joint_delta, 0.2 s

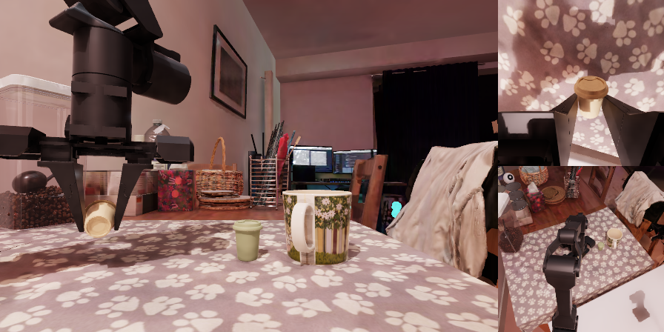R joints -34 102 68 -57 0 -55, 253 -172 56, -2 1 -100, 37 -93 -2, 25. Camera -43 -326 102, 100 -1 3, -1 -100 0

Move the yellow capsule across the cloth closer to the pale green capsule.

R465612632479498602495
